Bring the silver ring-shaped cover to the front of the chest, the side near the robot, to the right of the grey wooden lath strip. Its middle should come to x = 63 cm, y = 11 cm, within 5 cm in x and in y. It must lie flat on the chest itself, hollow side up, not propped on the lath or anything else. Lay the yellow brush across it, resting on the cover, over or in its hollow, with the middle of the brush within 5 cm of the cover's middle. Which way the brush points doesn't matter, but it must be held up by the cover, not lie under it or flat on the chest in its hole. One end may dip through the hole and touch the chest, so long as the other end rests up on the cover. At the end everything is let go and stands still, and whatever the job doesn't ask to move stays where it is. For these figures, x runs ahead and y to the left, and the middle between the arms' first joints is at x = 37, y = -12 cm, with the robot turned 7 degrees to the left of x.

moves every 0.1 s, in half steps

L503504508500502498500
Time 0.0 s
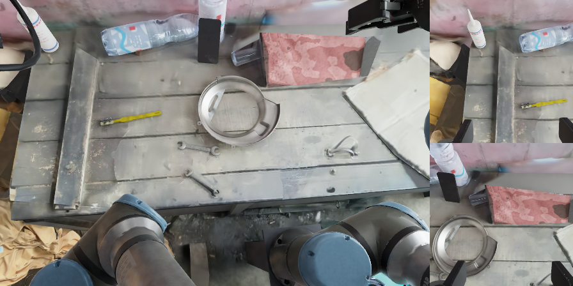C570 R570586334495588547600501509087 L414586321493588547600502510088

L508516528498506494500
L520536557493514488500
L535558584489522483500
L557580607485528479500
L584604623480530477500
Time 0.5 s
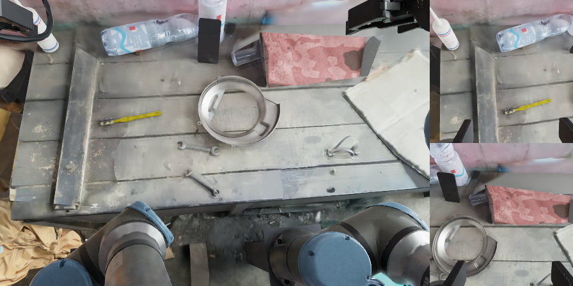C570 R570586334495588547600501509087 L422599337511591539599490495088

L615628629475534478500
L644650625473536478500
L671668609469538478500
L692682586467536482500
L702688557467536486500
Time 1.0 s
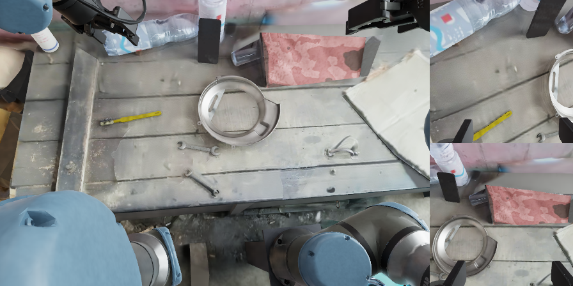C570 R570586334495588547600501509087 L459636362534594510591470472088

L700684527469532490500
L685670502472528494500
L657646486476524496500
L619612480482518497500
L573570485488512499500
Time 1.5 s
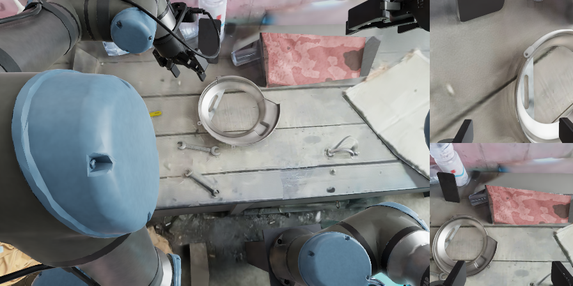C570 R570586334495588547600501509087 L495670361537591484583459462088

L532530494496504500500
L508506499
hold
hold
hold
hold
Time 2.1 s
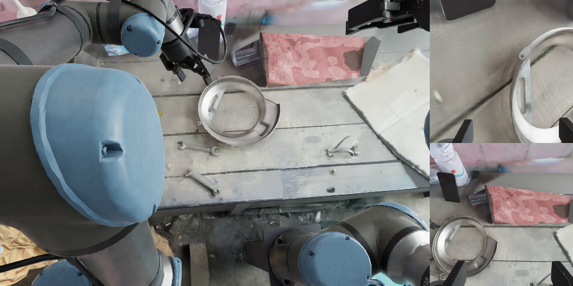C570 R570586334495588547600501509087 L497673360537591483583459461088

L504510498500500500460
L508522495500500500460
L512530493500500500460
L513532491498500500460
L513530491498500500472
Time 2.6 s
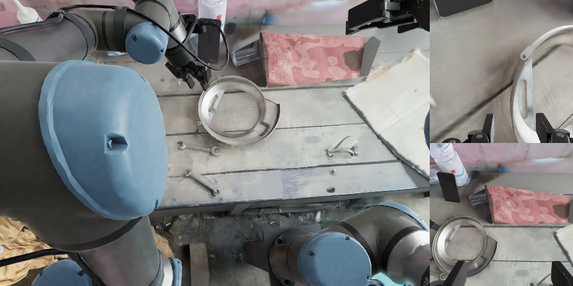C570 R570586334495588547600501509087 L499677359537591483583459462043

L512530493500502500483
L512530493500502500493
L512532493
L512528493
L508522495
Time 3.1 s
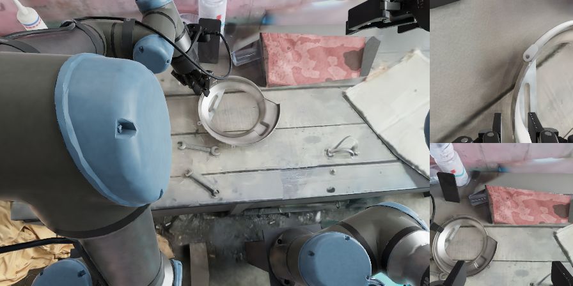C570 R570586334495588547600501509087 L502683358537591482582459461031

L506512498500500500470
L502506498500500500470
L502502498500500500470
L500502498500500500485
hold
